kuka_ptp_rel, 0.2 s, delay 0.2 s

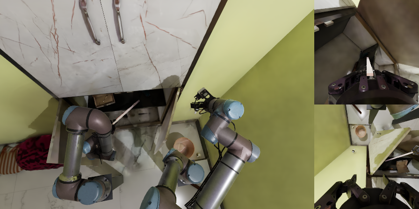R joints 46 -126 110 -95 -70 -41, 380 -366 613, 49 1 -87, -2 100 0, 87. L joints 72 -27 141 -268 -114 -122, 467 189 176, 67 -63 -40, -69 -31 -66, 20. Camera 75 6 1399, 38 -14 -92, -16 -98 9

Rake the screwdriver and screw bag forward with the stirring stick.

R: GRIP(87.5)
L: PTP_REL {A1 -0.55, A2 -2.18, A3 2.88, A4 1.04, A5 0.43, A6 3.70}
L: GRIP(0.1)
